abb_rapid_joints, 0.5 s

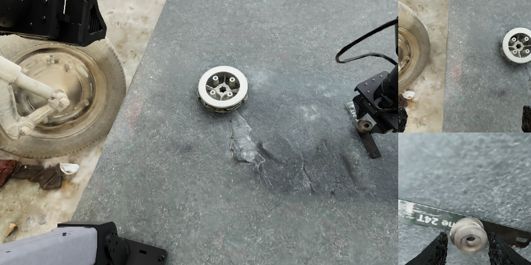R joints 1 113 79 -56 0 50, 358 -212 31, -1 0 -100, -76 -65 1, 36. L joints 12 77 99 -85 6 10, 273 263 311, 46 0 -89, 1 -100 0, 94. Camera 53 0 568, 37 20 -91, 24 -96 -11
T_ROB_R: MoveAbsJ [1.2,113.1,79.0,-55.9,0.0,50.3], vmax, fine, tool0;
T_ROB_R: g_MoveTo 36.5;
T_ROB_L: MoveAbsJ [12.0,77.1,99.3,-84.8,5.6,9.9], vmax, fine, tool0;
T_ROB_L: g_MoveTo 94.0;

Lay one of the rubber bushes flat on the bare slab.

T_ROB_R: MoveAbsJ [1.1,113.1,78.6,-55.5,0.0,50.4], vmax, fine, tool0;
T_ROB_R: g_MoveTo 17.4;
